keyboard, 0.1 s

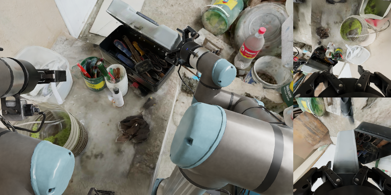R 112 746 567, -44 47 76, -56 52 -64, 88. L -265 543 289, -2 88 48, -100 0 -3, 88. Camera 1112, 2 92 39, 100 -2 0

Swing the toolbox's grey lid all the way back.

R> d3 w5 k1 j2
